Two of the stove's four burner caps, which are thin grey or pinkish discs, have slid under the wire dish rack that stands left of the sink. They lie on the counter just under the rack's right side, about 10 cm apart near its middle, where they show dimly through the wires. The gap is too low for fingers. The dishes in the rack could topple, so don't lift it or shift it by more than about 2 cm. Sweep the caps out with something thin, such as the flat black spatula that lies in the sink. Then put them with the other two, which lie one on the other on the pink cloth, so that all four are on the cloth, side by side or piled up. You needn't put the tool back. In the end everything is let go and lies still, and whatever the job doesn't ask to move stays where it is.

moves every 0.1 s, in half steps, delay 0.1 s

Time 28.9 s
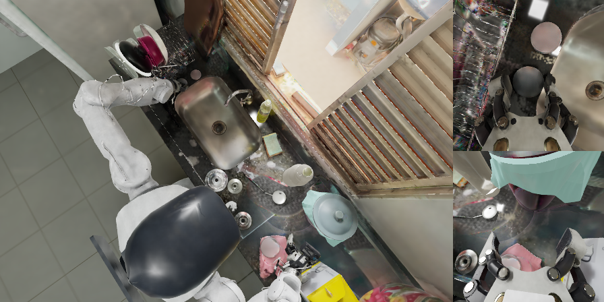C579 R586772204550558564578501437120e488749123 L442804404528578556584508447065e387693331

R513446466499506497500 L521436468501512498490
R514444461499508497500 L534442453502520497490
R515442459499508497500 L546456420501530498490
R515440459499508497500 L555466395499538497490
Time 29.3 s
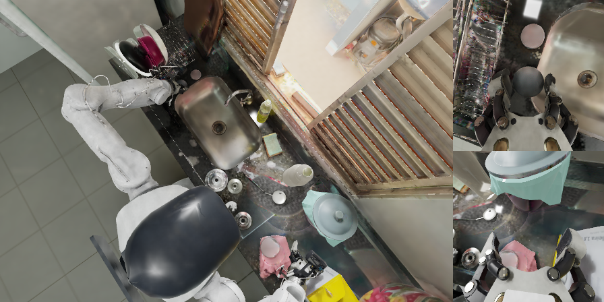C579 R588763197553558562575501434120e488748122 L445794395532579553578509438065e380689326

R515440459499508497500 L567470374499546497490
R517438461499508497500 L564470367498548499490
R518438462499508497500 L571474365498546499490
R518436462501508496500 L573476368498544499490e501478498
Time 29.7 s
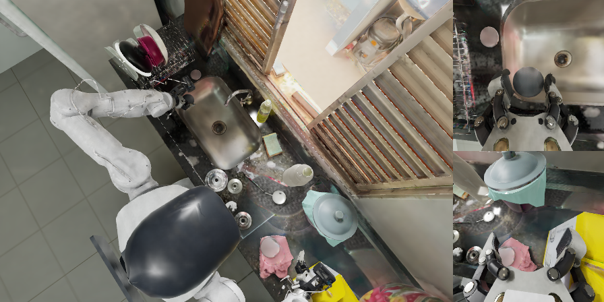C579 R590751189557558559571501430120e491746120 L457789371547579540555509417065e374686320

R517438461501508496500 L580482368498542499490e514484512
R519436457499508497500 L580486368500540500490
R518438459499508497500e523474477 L586492370498538499490
R519440457499510497500e522470474 L592492372499536497490
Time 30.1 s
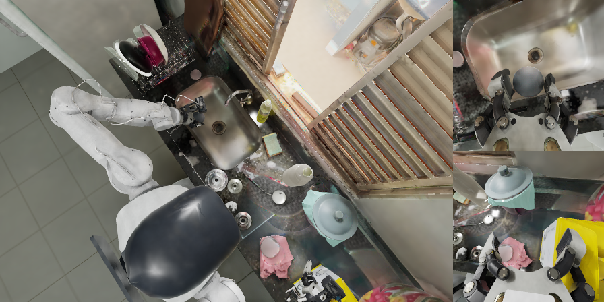C579 R593739182560557557568501427120e495745118 L472786346555579525530509405065e377685322

R513456466498508499500 L594494373499534497490
R509466475 L595494371498534496490
R506482487 L594494373498536496490
R504490493 L594494373499536497490
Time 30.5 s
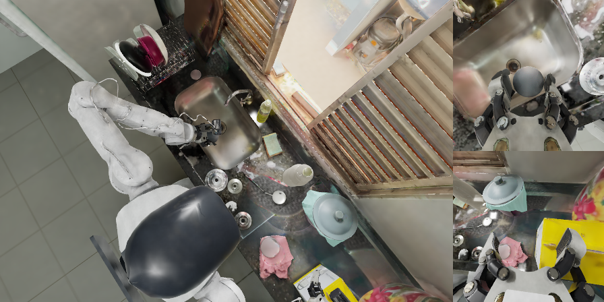C579 R595731176563557554565500424120e498741115 L491786318560580509504508400065e389695331

Re492488490 L592492372499534497490
Re492486490 L591490371499536497490e595582527
L586490370499536497490e599586513
L581494367498534496490
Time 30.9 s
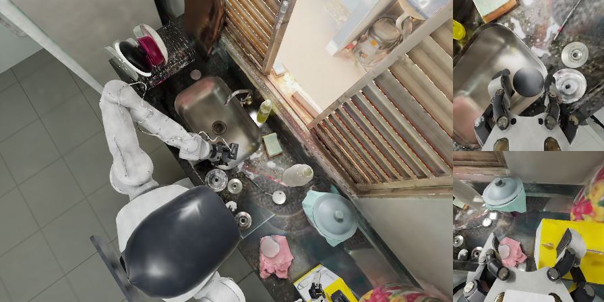C579 R595730176563556554565500424120e498739114 L508786293560580494479508403065e409708337

L578494365498536496490
L579494367498536496490
L574496367499536497490
L571496365499538497490e618562456
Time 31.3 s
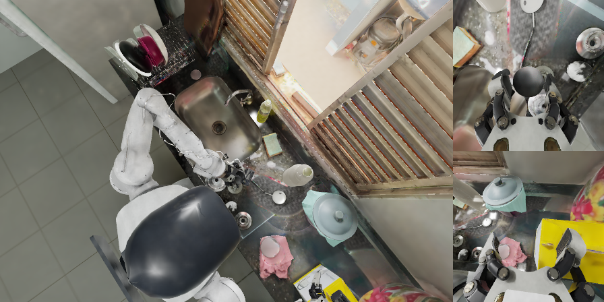C579 R595730176563556554565500424120e498739114 L521786269558579480459507409065e429720336

L567494362499538497490e612558443
L567494362498536499490
L567496362498536499490
L568498365499536497490
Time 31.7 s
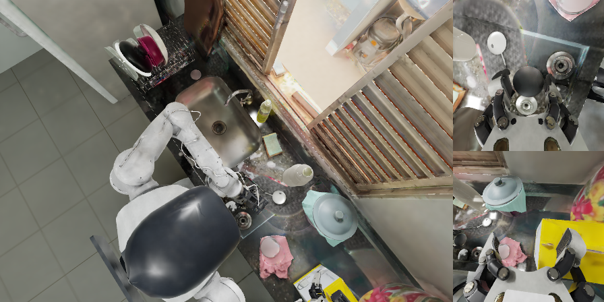C579 R595730176563556554565500424120e498739114 L536785238549579464434507426065e455730323

L557506370501532498490e589526410
L551512376500530500490e576526404
Re493494496 L545520378497528501490
Re493492496 L542524382498526499490
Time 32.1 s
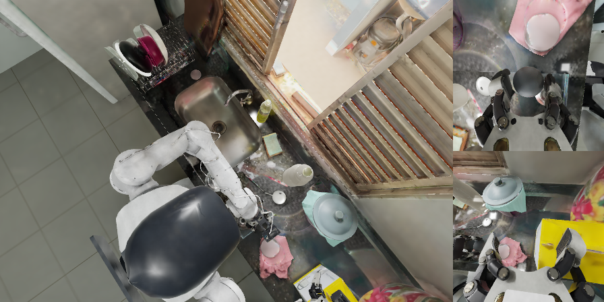C579 R595730176563556554565500424120e498739114 L545788216541579455420508441065e471734307

L533526400498522499490
L529524413498518499490
L523518441500512500490
L514512454500510500490
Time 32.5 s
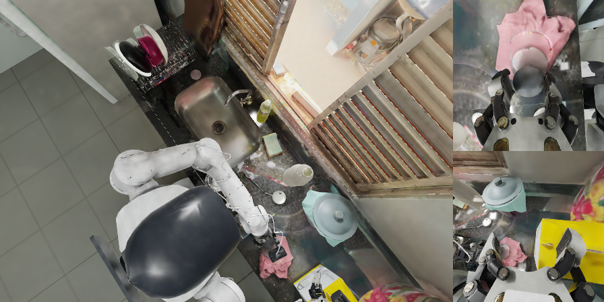C579 R595730176563556554565500424120e498738113 L551793195533579448411507454065e480734291

L507506478e503508473
L503500492e496510488
L502496497
L504496498
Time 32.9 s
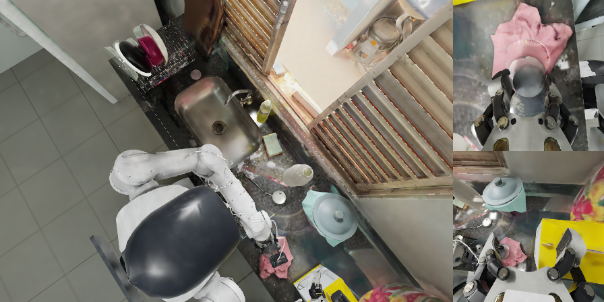C579 R595730176563556554565500424120e498738113 L552794193532579448410507456065e481735286

L501496498
L501496498
L501496498
hold
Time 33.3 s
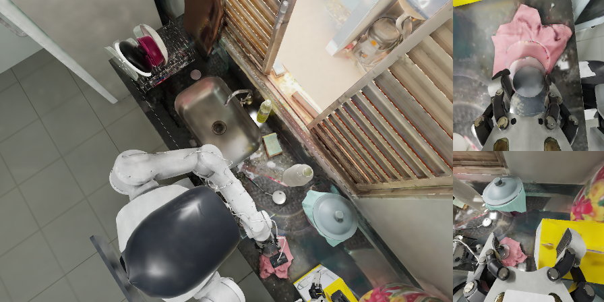C579 R595730176563556554565500424120e498738113 L552794192532579447410507456065e481735286

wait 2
L502502497
L504506493
L507508490
L503506492
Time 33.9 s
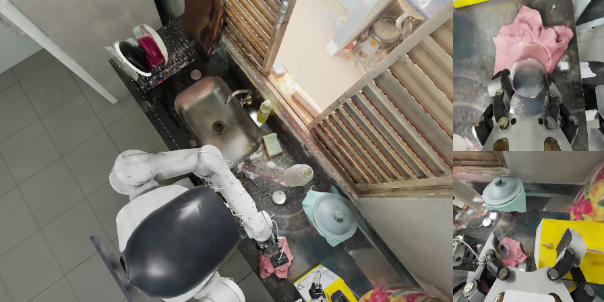C579 R595730176563556554565500424120e498738113 L553794192532578447411507456065e482735285

L502506494
L503508492
L504508491
L503510492
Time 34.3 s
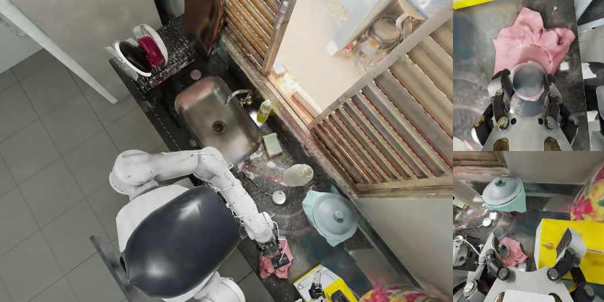C579 R595730176563556554565500424120e498738113 L554795190532578447411507456065e482735283

L502510494
L499510497
L498508499
L497510501
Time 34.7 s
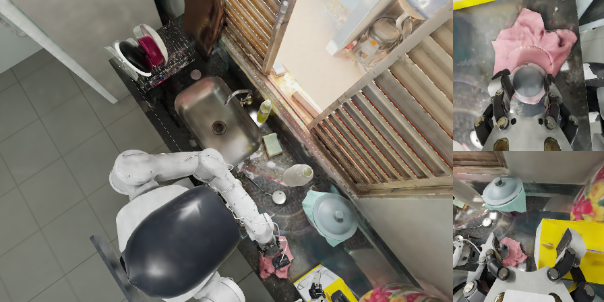C579 R595730176563556554565500424120e498738113 L555796190533578447411507456065e482735282

L500500500
L500500500500500500490
hold
hold
